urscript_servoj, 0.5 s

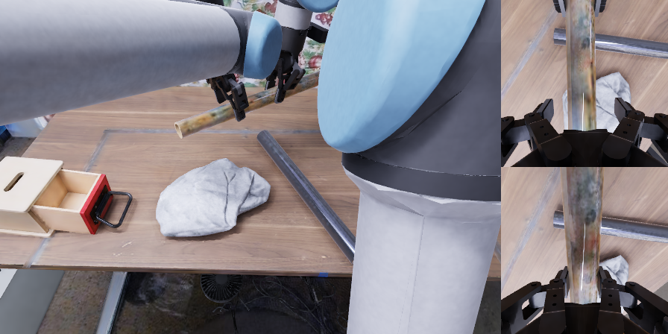R joints -177 -61 70 -93 -80 58, 652 -32 225, -12 17 -98, -82 -57 0, 31. L joints -208 -79 98 -120 -95 27, 577 71 233, 12 -16 -98, -82 -57 -1, 73. Camera 18 19 621, 69 1 -72, 1 -100 0
servoj([-3.0811, -1.0695, 1.2304, -1.6191, -1.3890, 1.0137]) # right
rq_move(163) # right
servoj([-3.6272, -1.3815, 1.7172, -2.0914, -1.6624, 0.4691]) # left
rq_move(35) # left

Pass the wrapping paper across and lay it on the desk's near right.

servoj([-3.0811, -1.0695, 1.2304, -1.6202, -1.3890, 1.0137]) # right
rq_move(255) # right
servoj([-3.6197, -1.4223, 1.6538, -1.9865, -1.6638, 0.4765]) # left
rq_move(0) # left
